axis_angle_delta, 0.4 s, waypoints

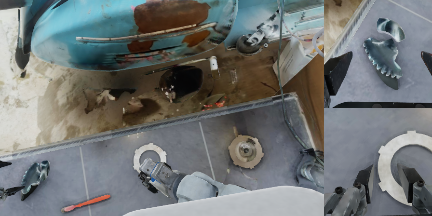R 282 59 18, 38 43 -82, 75 -66 0, 33. L 316 430 96, 19 -63 -75, -87 -47 18, 89. Camera 100 29 1191, 31 -5 -95, -15 -99 0

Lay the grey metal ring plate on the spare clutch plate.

right position: 0.0 0.1 -0.9; rotation: -0.14 -0.29 0.95 0.3; gripper: 3.4
left position: 0.0 0.0 0.0; rotation: 0.50 -0.38 0.77 0.1; gripper: 9.0
